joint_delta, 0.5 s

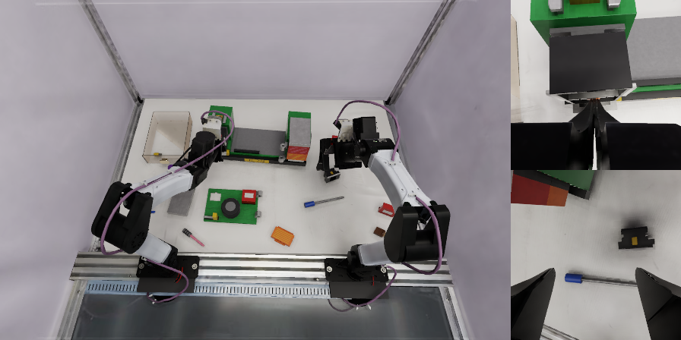R joints 4 82 64 -41 -17 -2, 321 -233 138, 47 33 -82, 25 -94 -24, 89. L joints -25 86 45 14 -14 -7, 402 165 125, 89 -13 -44, -15 -99 0, 0. Camera -173 12 956, 50 1 -87, 2 -100 -1

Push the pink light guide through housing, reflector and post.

L550412523247527425538
